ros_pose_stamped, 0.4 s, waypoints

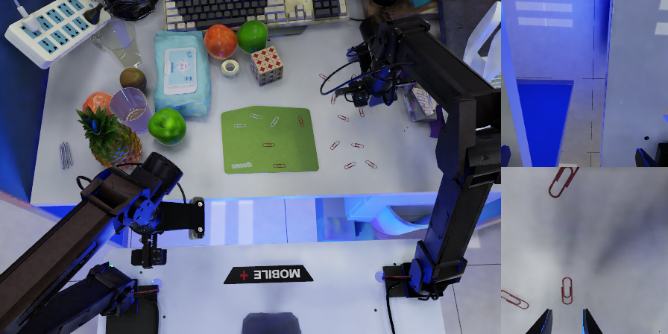R 382 -242 37, -1 0 -100, 12 -99 0, 21. L 124 216 76, 0 1 -100, -100 3 0, 86. Camera -31 36 871, 32 -1 -95, -6 -100 -1
right_pose: {position: {x: 0.3818, y: -0.2417, z: 0.0366}, orientation: {x: 0.998, y: 0.059, z: -0.007, w: 0.002}}
right_gripper: {position: 0.0214}
left_pose: {position: {x: 0.1241, y: 0.2157, z: 0.0757}, orientation: {x: -0.697, y: 0.717, z: 0.002, w: 0.004}}
left_gripper: {position: 0.0864}

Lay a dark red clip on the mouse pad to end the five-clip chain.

right_pose: {position: {x: 0.3813, y: -0.2400, z: 0.0077}, orientation: {x: 0.998, y: 0.068, z: -0.009, w: 0.002}}
right_gripper: {position: 0.0202}
left_pose: {position: {x: 0.1246, y: 0.2165, z: 0.0757}, orientation: {x: -0.697, y: 0.717, z: 0.002, w: 0.006}}
left_gripper: {position: 0.0874}
